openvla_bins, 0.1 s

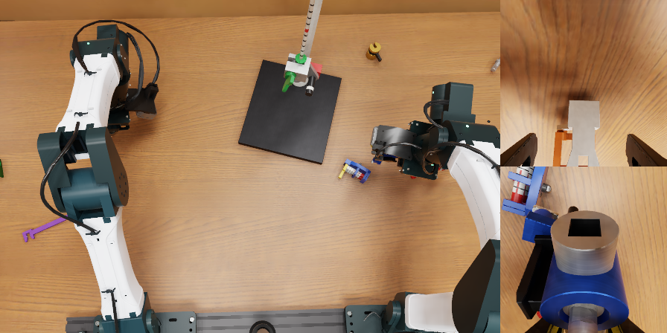R 322 -26 875, -1 4 100, 21 -98 5, 28. L -319 -101 950, -35 38 86, 24 92 -31, 59. Camera 928, 0 -32 -95

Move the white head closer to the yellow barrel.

128 128 128 129 128 128 0 127 129 130 128 128 129 162
